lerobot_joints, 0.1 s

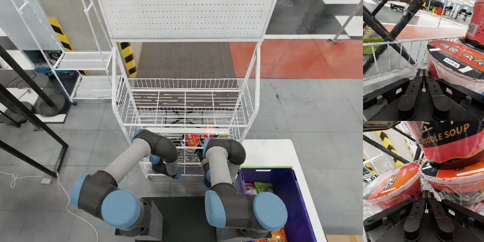R joints -184 35 65 -261 -73 15, 550 -80 444, 92 24 -32, 12 -93 -34, 1. L joints -202 31 58 -247 -109 -6, 597 66 444, 69 -63 -37, -59 -78 22, 1. Camera -112 37 1817, 54 2 -84, 1 -100 -1
{"right_j1.pos": -183.8, "right_j2.pos": 34.7, "right_j3.pos": 65.4, "right_j4.pos": -260.7, "right_j5.pos": -72.9, "right_j6.pos": 15.0, "right_grip.pos": 1, "left_j1.pos": -202.1, "left_j2.pos": 31.1, "left_j3.pos": 58.1, "left_j4.pos": -246.5, "left_j5.pos": -108.7, "left_j6.pos": -5.8, "left_grip.pos": 2}

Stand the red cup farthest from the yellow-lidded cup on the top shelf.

{"right_j1.pos": -183.0, "right_j2.pos": 34.7, "right_j3.pos": 65.0, "right_j4.pos": -260.3, "right_j5.pos": -73.6, "right_j6.pos": 15.3, "right_grip.pos": 0, "left_j1.pos": -202.6, "left_j2.pos": 31.5, "left_j3.pos": 57.9, "left_j4.pos": -246.6, "left_j5.pos": -108.2, "left_j6.pos": -6.0, "left_grip.pos": 1}
